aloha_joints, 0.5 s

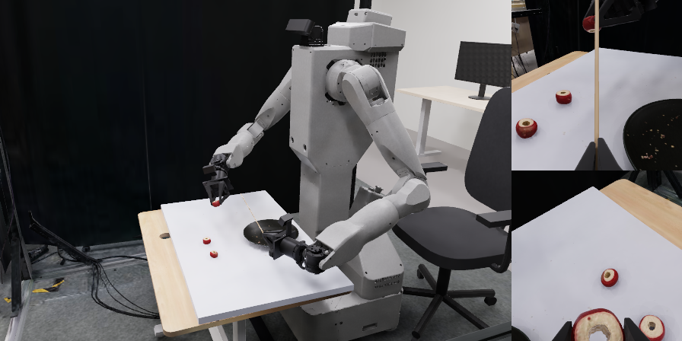R joints -28 -32 59 100 -53 -24 9, 526 126 144, 33 87 -37, 85 -45 -29, 30. L joints -20 32 13 -88 35 -15 78, 419 349 99, 42 -91 0, -91 -42 -1, 1. Camera 872 1497 780, -32 -88 -34, -94 34 0
[-0.342, 0.551, 0.227, -1.532, 0.603, -0.259, 1.356, 0.02, -0.496, -0.553, 1.026, 1.741, -0.925, -0.424, 0.158, 0.33]

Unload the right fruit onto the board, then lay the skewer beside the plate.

[-0.342, 0.551, 0.227, -1.532, 0.603, -0.259, 1.356, 0.00, -0.576, -0.615, 1.101, 1.679, -0.772, -0.460, 0.189, 0.31]
